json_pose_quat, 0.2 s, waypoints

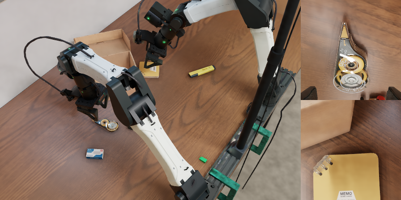R 451 -126 73, 42 26 -87, 55 -83 2, 90. L 424 177 65, -22 -5 -98, 24 -97 -1, 57. Camera -117 601 956, 38 -50 -78, -80 -61 0
{"right": {"position": [0.451, -0.126, 0.073], "rotation": [0.066, -0.926, -0.280, -0.245], "gripper": 0.090}, "left": {"position": [0.424, 0.177, 0.065], "rotation": [0.011, 0.986, 0.121, -0.111], "gripper": 0.057}}

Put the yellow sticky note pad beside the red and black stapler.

{"right": {"position": [0.445, -0.127, 0.069], "rotation": [0.077, -0.923, -0.290, -0.241], "gripper": 0.091}}
